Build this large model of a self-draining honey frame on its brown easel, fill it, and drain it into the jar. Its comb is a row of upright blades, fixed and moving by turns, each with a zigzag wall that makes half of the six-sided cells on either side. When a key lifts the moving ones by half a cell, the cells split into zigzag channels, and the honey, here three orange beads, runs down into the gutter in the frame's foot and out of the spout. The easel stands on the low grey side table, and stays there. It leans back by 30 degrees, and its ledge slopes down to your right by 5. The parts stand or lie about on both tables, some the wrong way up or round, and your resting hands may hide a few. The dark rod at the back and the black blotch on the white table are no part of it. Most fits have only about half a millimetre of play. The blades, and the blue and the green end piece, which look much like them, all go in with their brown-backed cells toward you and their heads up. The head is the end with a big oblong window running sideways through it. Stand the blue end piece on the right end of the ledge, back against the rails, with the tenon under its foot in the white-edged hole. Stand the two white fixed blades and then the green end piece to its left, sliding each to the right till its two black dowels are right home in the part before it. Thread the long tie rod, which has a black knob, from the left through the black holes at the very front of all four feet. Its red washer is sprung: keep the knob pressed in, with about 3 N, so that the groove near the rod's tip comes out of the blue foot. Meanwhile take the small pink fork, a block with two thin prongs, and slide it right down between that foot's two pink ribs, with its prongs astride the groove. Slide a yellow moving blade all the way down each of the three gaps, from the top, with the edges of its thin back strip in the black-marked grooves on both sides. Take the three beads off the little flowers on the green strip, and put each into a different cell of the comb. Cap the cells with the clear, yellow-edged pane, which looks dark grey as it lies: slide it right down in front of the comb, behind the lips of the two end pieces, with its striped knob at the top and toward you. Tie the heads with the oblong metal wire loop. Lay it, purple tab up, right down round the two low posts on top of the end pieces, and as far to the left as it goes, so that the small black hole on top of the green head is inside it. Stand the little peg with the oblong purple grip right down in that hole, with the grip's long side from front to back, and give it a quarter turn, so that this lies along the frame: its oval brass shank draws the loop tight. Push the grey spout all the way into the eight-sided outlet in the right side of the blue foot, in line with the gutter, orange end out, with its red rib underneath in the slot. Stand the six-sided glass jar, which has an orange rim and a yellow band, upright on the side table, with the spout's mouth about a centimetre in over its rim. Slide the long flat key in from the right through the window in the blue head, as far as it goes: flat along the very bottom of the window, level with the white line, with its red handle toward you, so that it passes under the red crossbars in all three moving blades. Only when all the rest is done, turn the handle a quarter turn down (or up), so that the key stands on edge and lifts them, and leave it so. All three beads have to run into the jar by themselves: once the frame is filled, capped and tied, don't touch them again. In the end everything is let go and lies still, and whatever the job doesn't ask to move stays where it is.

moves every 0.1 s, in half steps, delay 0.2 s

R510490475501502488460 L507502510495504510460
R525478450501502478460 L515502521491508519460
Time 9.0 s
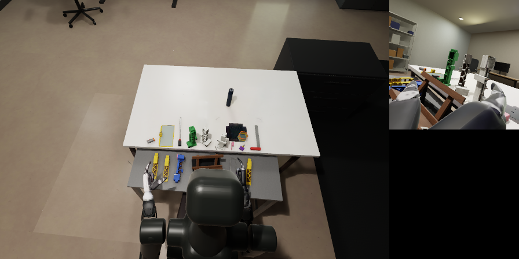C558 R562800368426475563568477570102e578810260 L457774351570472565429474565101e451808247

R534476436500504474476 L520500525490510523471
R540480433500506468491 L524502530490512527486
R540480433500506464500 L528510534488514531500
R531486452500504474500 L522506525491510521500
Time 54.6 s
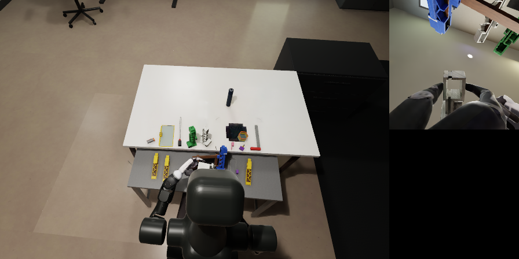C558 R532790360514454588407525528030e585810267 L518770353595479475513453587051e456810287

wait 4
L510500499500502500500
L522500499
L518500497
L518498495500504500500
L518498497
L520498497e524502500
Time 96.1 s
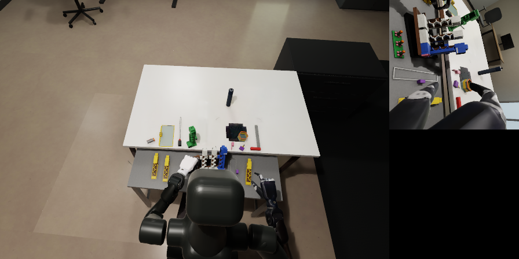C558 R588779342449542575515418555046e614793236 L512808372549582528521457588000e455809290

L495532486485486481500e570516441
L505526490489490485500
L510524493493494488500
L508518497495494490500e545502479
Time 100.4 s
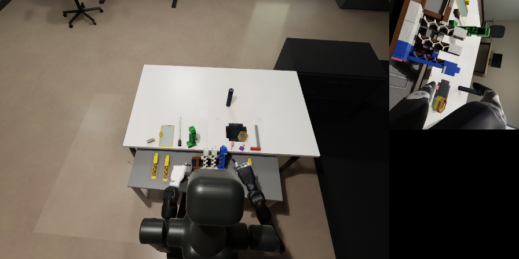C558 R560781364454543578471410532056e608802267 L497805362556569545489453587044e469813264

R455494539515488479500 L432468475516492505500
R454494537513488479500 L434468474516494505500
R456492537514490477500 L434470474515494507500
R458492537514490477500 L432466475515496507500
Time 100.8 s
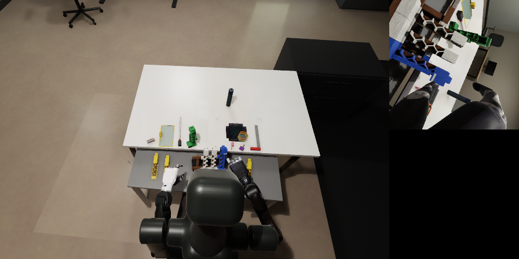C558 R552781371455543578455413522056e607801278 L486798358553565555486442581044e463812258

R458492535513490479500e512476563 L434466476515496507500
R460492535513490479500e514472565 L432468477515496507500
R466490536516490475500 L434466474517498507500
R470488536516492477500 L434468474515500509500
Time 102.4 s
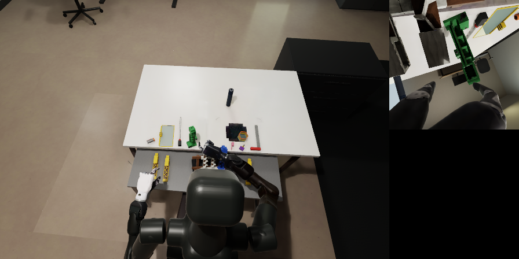C558 R520782399467541585407473477056e602776325 L458781348548553571493422563044e436802245

R452486533518492471500e466436554
R466478528517496481500
R476480528513498487500 Le486494497
R477494522509498489500 Le486492497
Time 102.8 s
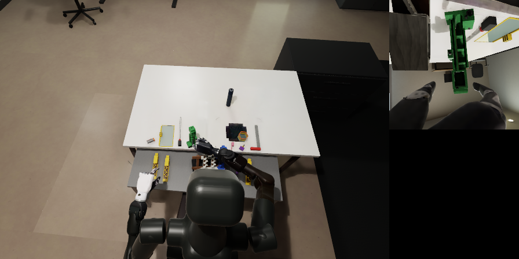C558 R512782405470538587405495470056e596768333 L457781348547553570493423563044e435802245

R479500517505498492500
R481498513504498494500e483476517
R485498513506498496500e485476515
R489494515506498496500
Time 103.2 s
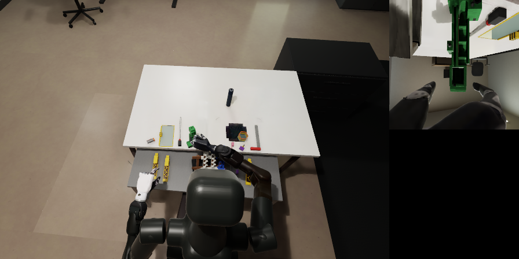C558 R509783408472537589405503469056e592764337 L457781348547553570493423563044e434801244

R489494515504498496500
R487498511504498494500
R488500505
R492500501
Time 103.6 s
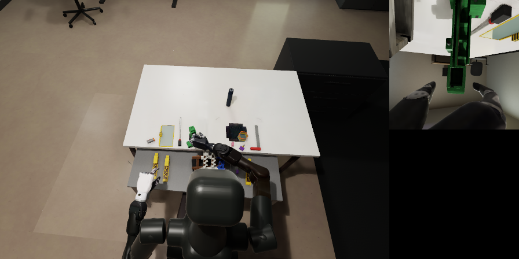C558 R508782411473535589405506469056e589761339 L458781348548553570493422563044e433801244

hold
hold
hold
hold
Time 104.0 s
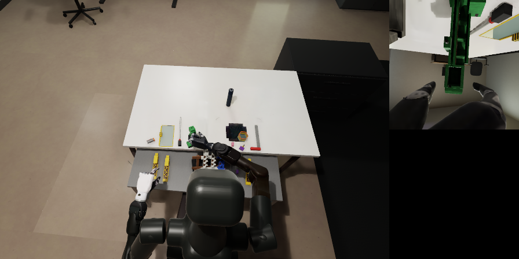C558 R507782411473535590405507468056e587760340 L458781348548553571493422563044e433801244

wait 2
R497498514
R494496524502500502500
R494492524
R491498517
R491502515
R491504513
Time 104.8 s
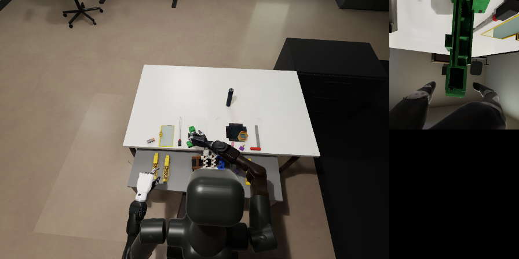C558 R506782415473534590405507468056e585760340 L458781348548553571493422563044e433801244

R491504513
R491504513
R493502511
R494500504
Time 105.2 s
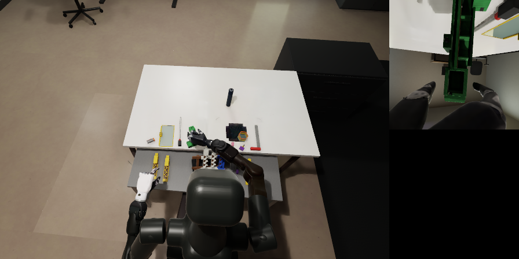C558 R505784418473534590405507468056e581760341 L458781348548553571493422563044e433801244

R496498500
R498498500500500500460
R500498500500500500460
R500498500500500500467
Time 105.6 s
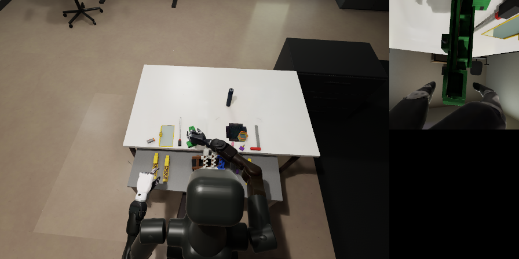C558 R504784419472534590405507468038e580759341 L458781348548553571493422563044e433801244

R500500502500500500475
R500500502500500500475
R500498500500500500475
hold
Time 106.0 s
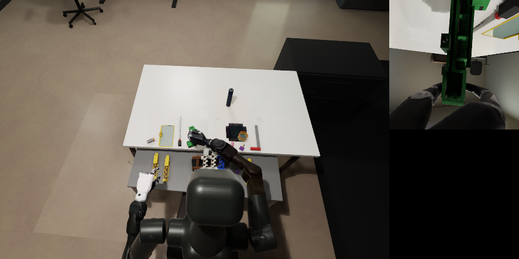C558 R504784419472534590405507468031e580759341 L458781348548553571493422563044e433801245

hold
L515490519491508489514
L529482540483516479514
L538480552481522479507
R500500500 L540482553483524479500
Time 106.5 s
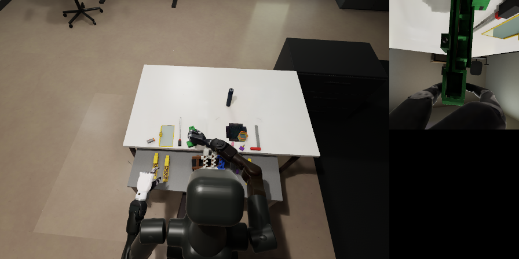C558 R504784419472534590405507468031e580759341 L460781351555554564489429569055e431802250

R502484502 L540488551481524479500
R504466504498502500490 L539488549481522481500
R518446499500500502490 L541488545481522483500
R532436494502498506490 L543488543479524483500e510502590
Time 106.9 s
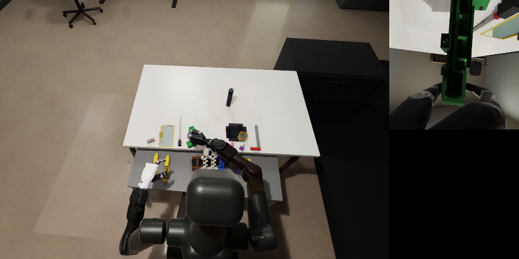C558 R504782418472536589406508468031e582758341 L467779359572552546490442581055e428803266

R549440487502496506490 L539488537481522485500e514502581
R563448484503494508490 L532484534485518485500
R565454482503492508490 L528486528487516489500
R563456480505492508490e573472487 L528490524487516491500
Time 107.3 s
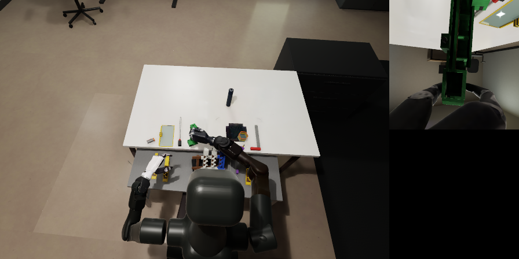C558 R509770415466533588407504463031e590754341 L475778366583548527497455589055e428802280

R561452476505490510490e569470483 L528490524485518489500
R560448474505488510490 L526492524483518489500
R545458489505496508490 L515492517492510495500e517498537
R541466483505494508490 L515490515492510495500e519498537
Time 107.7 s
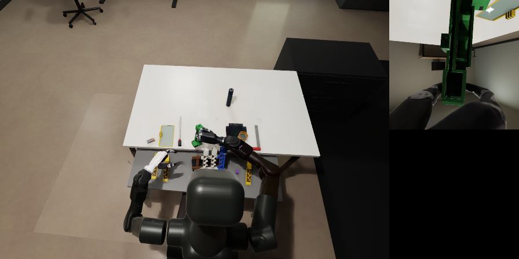C558 R518761409456529585411498455031e601750339 L480777370589543512504466594055e429801289

R538458467507486512490 L519490517487514491500
R543448461507484514490 L524488522485516491500
R539470481505494508490 L515490515492510495500
R532472474507492510490 L517488515489514493500
